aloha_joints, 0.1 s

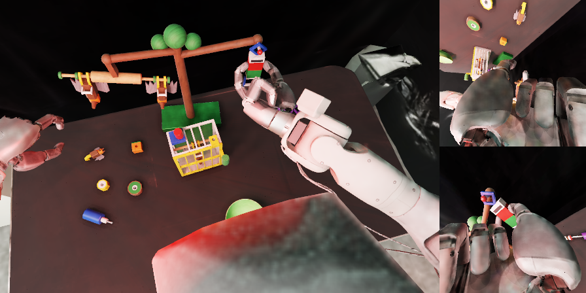R joints 32 -43 56 113 103 -7 11, 538 -147 318, 95 -15 25, -16 -99 0, 29, tips -44 -78 197, -41 -115 198, -23 -78 100, -3 -80 92, 15 -86 82. L joints 127 -61 -61 79 -83 -27 19, 545 337 206, 34 -28 -90, 89 -21 40, 31, tips -44 81 195, -42 120 196, -19 78 98, 0 79 93, 19 85 82. Camera 190 34 806, 35 -10 -93, -27 -96 0
[2.212, -1.058, -1.058, 1.379, -1.446, -0.470, 0.332, 0.33, -0.044, 0.081, 0.195, -0.042, 0.120, 0.196, -0.019, 0.078, 0.098, 0.000, 0.079, 0.093, 0.019, 0.085, 0.082, 0.563, -0.755, 0.975, 1.974, 1.790, -0.117, 0.194, 0.30, -0.044, -0.078, 0.197, -0.041, -0.115, 0.198, -0.023, -0.078, 0.100, -0.003, -0.080, 0.092, 0.015, -0.086, 0.082]

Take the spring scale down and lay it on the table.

[2.212, -1.058, -1.058, 1.379, -1.447, -0.472, 0.332, 0.36, -0.044, 0.081, 0.195, -0.042, 0.120, 0.196, -0.019, 0.078, 0.098, 0.000, 0.079, 0.093, 0.019, 0.085, 0.082, 0.564, -0.758, 0.978, 1.983, 1.793, -0.118, 0.202, 0.00, -0.044, -0.078, 0.198, -0.040, -0.114, 0.197, -0.023, -0.078, 0.100, -0.003, -0.080, 0.092, 0.015, -0.086, 0.082]
